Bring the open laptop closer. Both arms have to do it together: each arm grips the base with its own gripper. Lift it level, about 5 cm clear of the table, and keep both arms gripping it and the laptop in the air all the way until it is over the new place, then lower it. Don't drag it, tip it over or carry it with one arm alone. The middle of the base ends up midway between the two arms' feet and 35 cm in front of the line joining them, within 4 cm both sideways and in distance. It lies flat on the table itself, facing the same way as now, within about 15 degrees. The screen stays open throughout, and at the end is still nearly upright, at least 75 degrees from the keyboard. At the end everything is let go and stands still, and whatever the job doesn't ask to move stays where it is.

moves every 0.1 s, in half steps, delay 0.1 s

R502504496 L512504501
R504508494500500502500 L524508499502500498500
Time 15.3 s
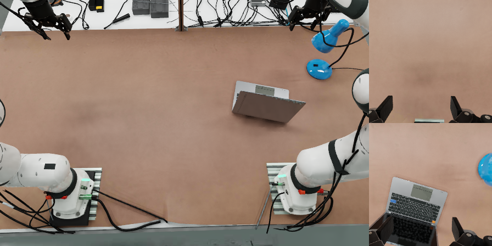C567 R620680434499600494600501506087e624608319 L368673415497599490600503499088e365608304

R509520486502502506500 L550520498502500494500
R515528479502504508500 L574528497504500490500
R515528477504504510500 L578528495504498490500
R515528471503502512500 L586530494505496488500
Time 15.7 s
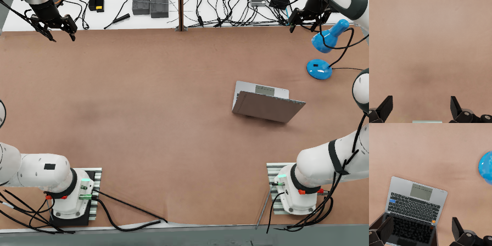C567 R621683434498600493600502505087e624608319 L374676416499600491600501498088e366608304

R513526467505502514500 L589530490505496486500
R512524462505502514500 L595530490507496486500
R509518466507502512500 L575522487505496488500
R507520466507502512494 L577522485505496488494
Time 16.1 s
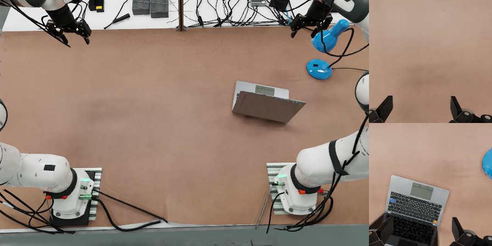C567 R624689431494600493600506503087e625607316 L387681416503600492600497497088e367608304

R507522466507502512494 L581522485505496486494
R510526464507504514494 L589524486507496486494
R509520468505502512500 L575520485507496488500
R509520466505502512500 L577522485507496488500
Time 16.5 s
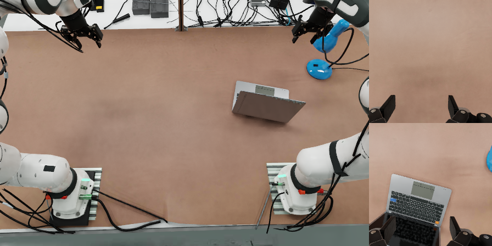C567 R626693427490599494599510502082e626606313 L398686416508600494600492497082e368608303

R509522468507502512500 L581522485505496486500
R509524466507504514500 L589524484505496486500
R507520470507504512500 L573518485505496488500
R509520468507504512500 L577520487505496488500
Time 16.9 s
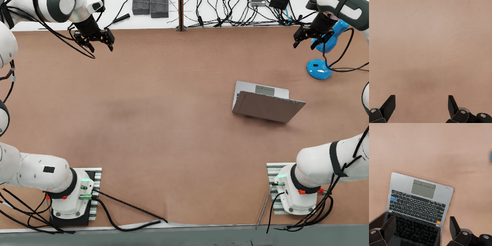C567 R628697424485599494599515500082e626606311 L410690415513599496599487497082e370608303

R507520468507502512500 L581524489505496486500
R509524466507502514500 L589528490505496484500
R507518470507502512500 L574524491505496488500
R507520470507504512494 L576528493503496488494
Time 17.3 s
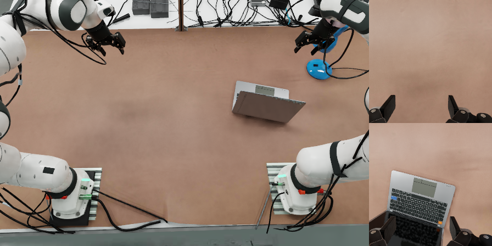C567 R630702421481598495598519499082e627605309 L421694414518598499598482496082e371608303

R507520470507504512494 L582528496503496488494
R507524468507504512494 L592532496503496486495
R507518472508504510500 L578528497503496488500
R507520472507504512500 L580530497503496486500
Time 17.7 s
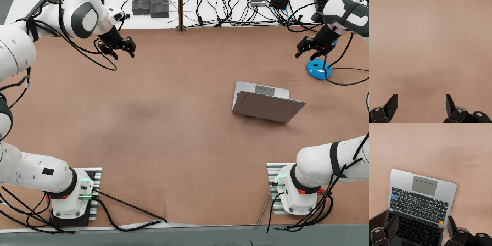C567 R632706417476597496597523497075e627605307 L432699413522598501598478495076e372608304

R507520472509504512500 L582530498503496486500
R507524470509504514500 L590532498503496484500
R507518474508504510500 L574526497503496488500
R507518472508504510500 L578526495501496488500
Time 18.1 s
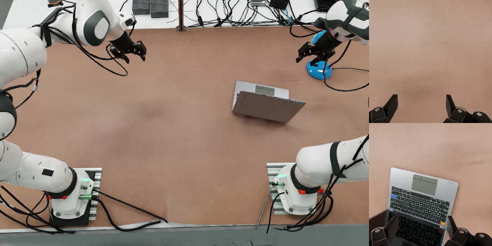C567 R633711414472596497596528496075e628605306 L444704412527596503596474495076e374609307

R505518474508504510500 L582528496503496488500
R507522472509504512500 L592530498503496486500
R505518474510504510500 L578526497501496488500
R507520474509504512494 L578528497501496486494
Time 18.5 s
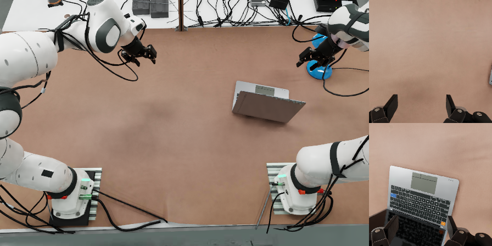C567 R635716411468595498595532494075e629605306 L455708412531595505595470494076e376610310

R505520472507504512494 L582528500501496486494
R507522472507504512495 L590530500503496484494
R507518476508504510500 L578524499501496488500
R507520478510504510500 L582526498501496488500
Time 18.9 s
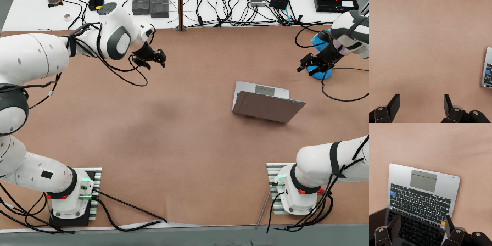C567 R637720408463593499593536493070e629605305 L466713411536593507593465493070e379612314

R505522478510506510500 L586526502501496486500
R507528476508506510500 L596528504503496484500
R505522480508504510500 L584522506501496486500
R507524480508504510500 L586526506501498486500
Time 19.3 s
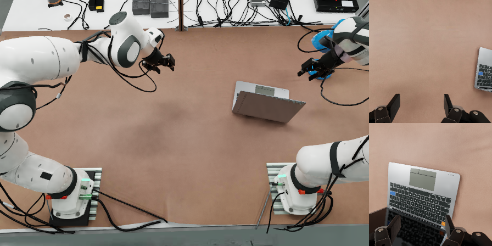C567 R638725405459591501591541492070e630605305 L477718410540591509592461493070e382614318

R507528482508506510500 L590526506501498486500
R509534482508506510500 L598528506501496486500
R509530484506504508500 L586522506501496488500
R509532484506504508494 L588524506501496486494
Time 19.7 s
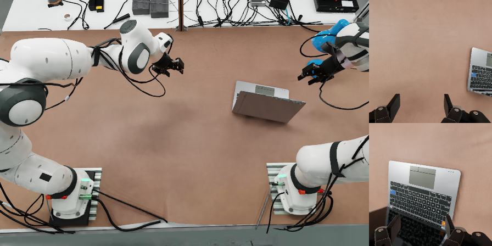C567 R639729401455589503589545491070e631605305 L488723409544589510590457492070e386618323

R509534486506504510494 L590526508503498486494
R509540486506506510494 L596530508503498486494
R511534488506506508500 L584524508501496488500
R511538488506506508500 L588528508501496488500
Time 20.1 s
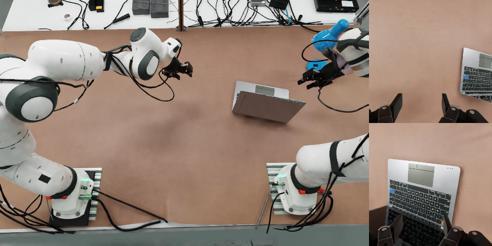C567 R640733399451587504587549490064e631605307 L499728409548587512587452491064e391622328

R509538488506504510500 L590528508503496488500
R509540486506504510500 L596532510503498486500
R509534488506504508500 L582526510503498488500
R509536488506506508500 L584530510503498488500
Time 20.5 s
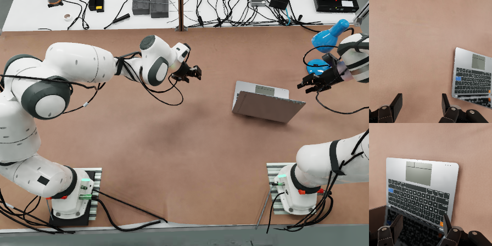C567 R641738396448585505584553489064e633606310 L510733408553584513585448490064e396628332

R507538488506506508500 L588532512503498488500
R507542486506506510500 L596534510505498488500
R507536488506506508500 L584528510502498490500
R507538488506506508495 L586532510504498490500
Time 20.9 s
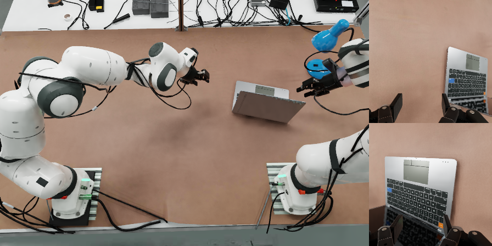C567 R641744394444583507582556488064e634607314 L521739407557581514582444490064e402635336

R504540490506506508495 L588534512505498488500
R505544488506506508495 L591538514507498488500
R504536490506504506500 L577532515506498490500
R502540490504504508500 L581536516506498490500
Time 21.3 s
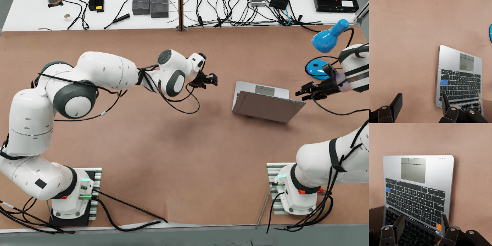C567 R641749392440580509579560487059e635609318 L532744406561578515579440489064e408643339

R500540492506506508500 L585538516506498490500
R498544492506506510500 L591542516507498488500
R500536492504504508500 L579534515506498490500
R498538492504504508500 L581540514506498490500
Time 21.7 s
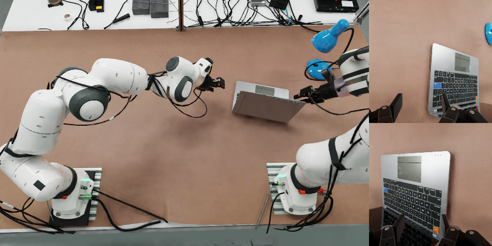C567 R641755390438578510576563486059e636611323 L543750405565575516576437488064e415652341

R494538496506506510500 L581544516506498490500
R492536500506506510500 L581542516507498488500
R492532500506504510500 L575538515506496490500
R490528502504504510500 L567536515506496490500
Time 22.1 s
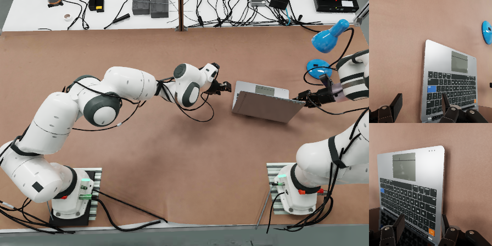C567 R640761389435575512574566485059e638613328 L553757404568572517574434487064e421663341

R490522508504504508500 L557530516506496492500
R489516512504502508500 L547522516506498492500
R491510514506502508500 L539516516506498494500
R491508514506502508500 L533512515506498494500
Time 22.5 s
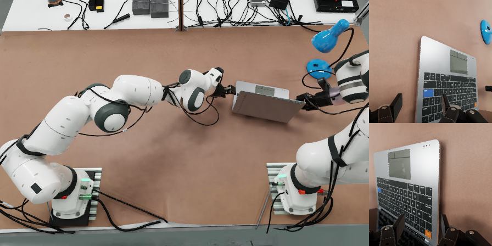C567 R639765388434574512572567484059e639615332 L559763404570569518572431486064e425673339

R493506514506502508500 L529508515506498494500
R495502512506502506500 L523504513506498496500
R495502512506502506500 L522504511504498496500
R493502512506502506500 L520504511504498496500
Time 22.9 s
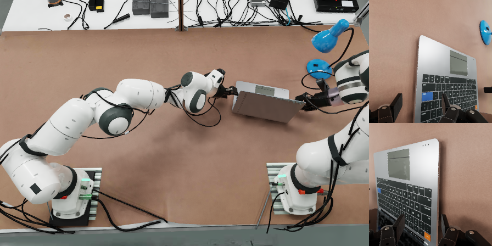C567 R639766388433573513571568484059e639616334 L562765405571568519570430486064e427679339

R493502512504504506500 L520506509504498496500
R493502512504502506500 L518506509
R495500512504502506500 L516502509
R495500512504502504500 L514498509
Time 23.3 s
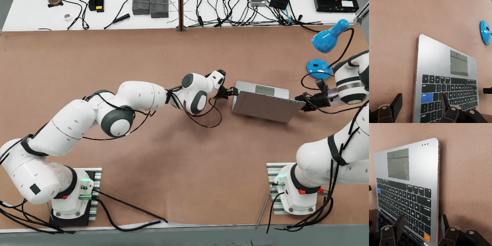C567 R638767388432572513571569484059e640617334 L563767405571567519570430486064e428681338

R497498512506502504500 L512494511
R497496512506502504500 L510494510
R498496508504502504500 L508494508
R500498506 L508496506
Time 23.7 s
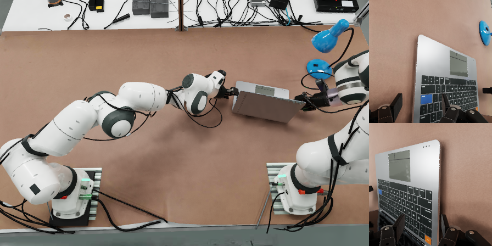C567 R638767389432572514570570485059e640617335 L564767405572567520570430485064e428683338

L506498504
hold
hold
hold
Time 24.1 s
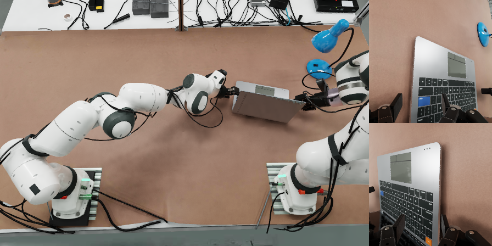C567 R638767390431571515569571485059e641617335 L565766406572566521569429485064e428684337

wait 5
R498506500 L506504498
R496514502 L514510499
R494520504 L522514499
R492526506 L528520499
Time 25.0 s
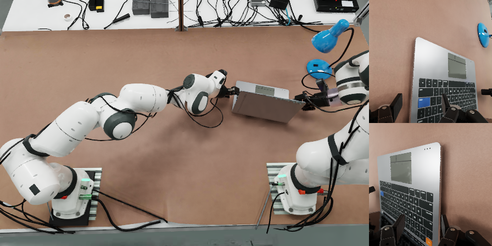C567 R637767390431570515569571485059e641618336 L566767406572566521569429485064e429685337

R494528508 L524524501
R496528510 L520524505
R498526508 L512522507
R500524508 L508520508
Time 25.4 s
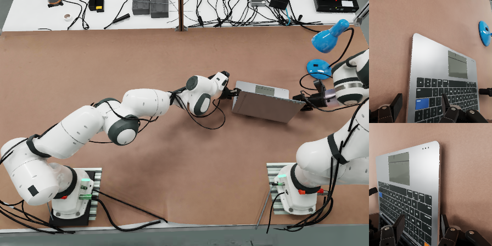C567 R636770391430570515568572485059e641620338 L569769405572566521569430485064e431691334

R502520506 L506518508
R502520506 L506516506
R504518504 L502518504
R500500500500500500500 L500500500500500500500
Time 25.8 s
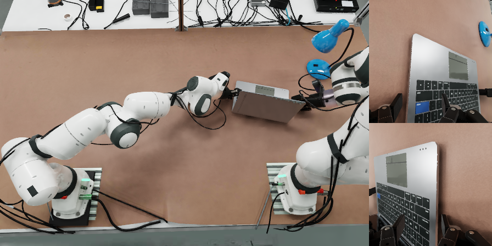C567 R635772391429569515568572485059e641621340 L570770406572566522569429485064e431696333

L500500500
hold
hold
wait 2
R498506496500500498493 L496506498498500502488
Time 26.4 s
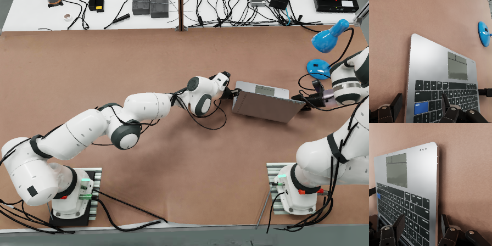C567 R635772392429569515568572485059e641621340 L571770406573565522569429485064e432697332

R498510492500500498493 L494512496498500502488
R497514488500500496493 L492518492498500502489
R497518486 L491522488
R499518486 L491522488
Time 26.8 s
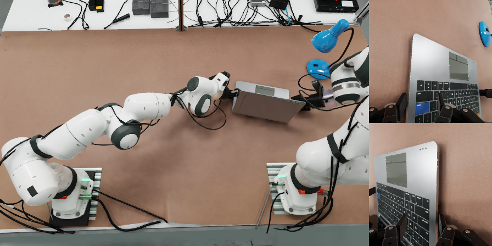C567 R635772391429569515567572485052e641621340 L570771406572566522569429485052e432697332

R499520486498500494491 L491522488498502502492
R499522486498500494491 L491524488496502502492
R501524484498500494483 L489526487496502504484
R501522486498498496492 L490524490496502502492
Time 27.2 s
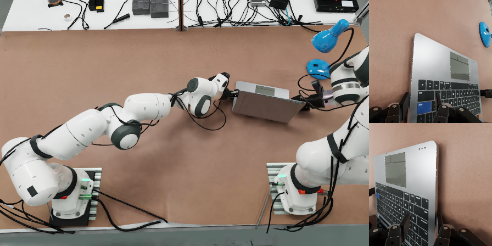C567 R635772391430569515568572485043e641621341 L570771406572565522569429485044e432697332

R501522486498498496485 L491524488496502502485
R493518488498498498492 L493518484496502502492e498484506
R493518488498498498492 L493516484496504502493
R487512487 L497512480
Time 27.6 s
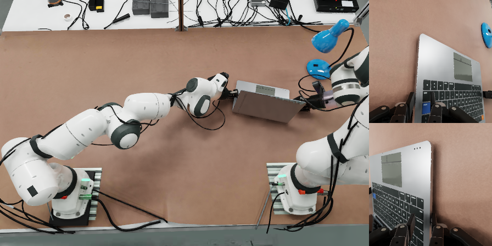C567 R637774391431570516569571484028e642622341 L569773407572566523569429485028e431697333

R487512487 L497512480
R487512487 L497512480
R487512487 L497512480
R487512487 L497512480
R487512487 L497512480
R487512487 L497512480
R487512487 L497512480
